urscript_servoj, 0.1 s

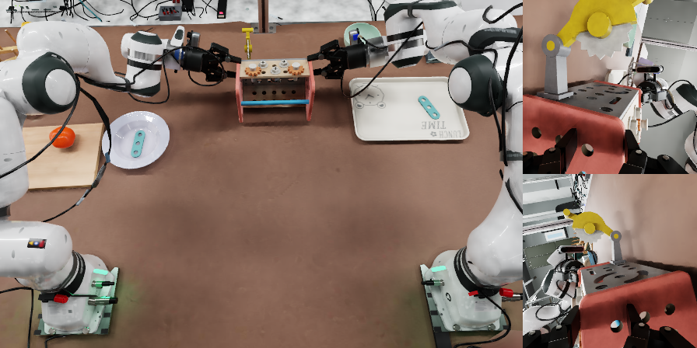R joints 9 48 2 -90 87 108 -34, 654 -153 137, -1 97 -25, -19 -25 -95, 53. L joints -2 52 -20 -85 -76 121 30, 651 93 137, -4 -97 -26, 19 -26 95, 53. Camera -188 -2 1049, 44 2 -90, -1 -100 -2
servoj([0.1645, 0.8301, 0.0292, -1.5646, 1.5244, 1.8775, -0.5947]) # right
rq_move(104) # right
servoj([-0.0391, 0.9108, -0.3564, -1.4859, -1.3219, 2.1066, 0.5185]) # left
rq_move(104) # left

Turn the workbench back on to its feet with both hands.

servoj([0.1973, 0.6801, 0.0683, -1.7140, 1.5827, 1.9244, -0.7434]) # right
servoj([-0.0306, 0.7672, -0.4217, -1.6387, -1.4093, 2.1551, 0.6926]) # left
